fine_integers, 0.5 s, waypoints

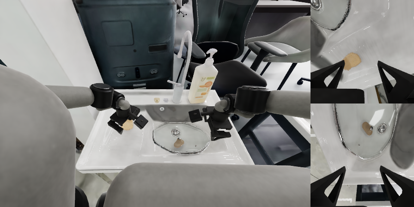R 344 -172 56, 0 1 -100, 100 1 0, 89. L 376 198 26, -2 4 -100, -87 50 4, 89. Base. Camera 65 58 500, 69 2 -72, 2 -100 0
34440,-17237,5630,-22011,-22259,-77,8923,37591,19850,2641,15720,-27188,-721,8896,0,0,0

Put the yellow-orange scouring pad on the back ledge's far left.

34436,-17228,5634,-22008,-22261,-79,8923,40849,20872,886,9692,-29886,-1132,8896,-21,5,-5
